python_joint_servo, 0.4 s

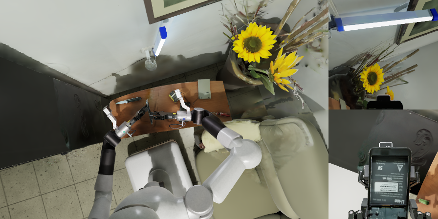R joints 57 61 -103 -79 124 12 62, 416 -137 140, 33 94 8, 34 -4 -94, 61. L joints -16 5 27 -72 -74 35 -33, 461 -114 155, 40 -90 18, -34 4 94, 59. Camera 336 -197 1308, 8 -1 -100, -31 -95 -1
right.servo_j([0.997, 1.060, -1.794, -1.387, 2.163, 0.212, 1.079])
right.gripper.move(0.061)
left.servo_j([-0.282, 0.081, 0.473, -1.262, -1.295, 0.604, -0.577])
left.gripper.move(0.059)

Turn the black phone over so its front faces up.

right.servo_j([0.997, 1.060, -1.794, -1.391, 2.163, 0.211, 1.077])
right.gripper.move(0.069)
left.servo_j([-0.283, 0.082, 0.480, -1.260, -1.293, 0.599, -0.576])
left.gripper.move(0.047)
